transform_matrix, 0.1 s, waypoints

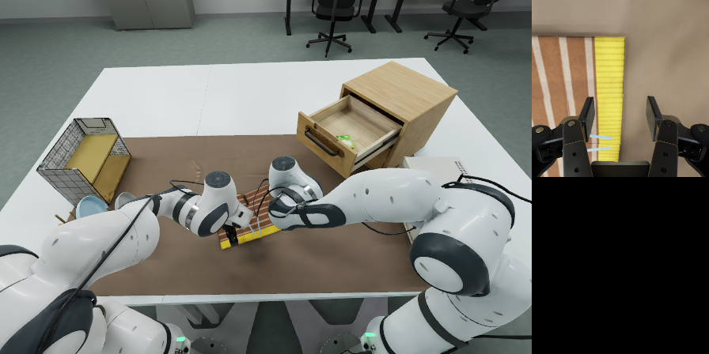R 386 -41 59, -1 0 -100, -93 -37 1, 53. L 330 147 63, 0 1 -100, -95 -31 0, 56. Camera -123 12 956, 64 0 -77, -2 -100 -2
right matrix: 0.374 -0.928 -0.014 0.386 -0.928 -0.374 -0.002 -0.041 -0.003 0.013 -1.000 0.059; gripper: 0.053
left matrix: 0.312 -0.950 0.000 0.330 -0.950 -0.312 0.009 0.147 -0.009 -0.003 -1.000 0.063; gripper: 0.056

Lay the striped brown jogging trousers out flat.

right matrix: 0.375 -0.927 0.000 0.388 -0.927 -0.375 -0.008 -0.040 0.008 0.003 -1.000 0.059
left matrix: 0.304 -0.953 0.000 0.325 -0.953 -0.304 -0.003 0.144 0.003 0.001 -1.000 0.061; gripper: 0.057
